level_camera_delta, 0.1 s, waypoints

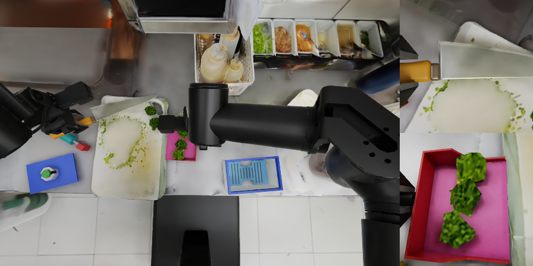R 20 675 58, 2 96 -26, 3 26 96, 18. L -376 623 119, 5 100 2, 45 0 -89, 29. Camera 707, 1 99 14, 100 -1 0

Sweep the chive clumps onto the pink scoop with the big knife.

R500500501500500500482 L500508500500499500491
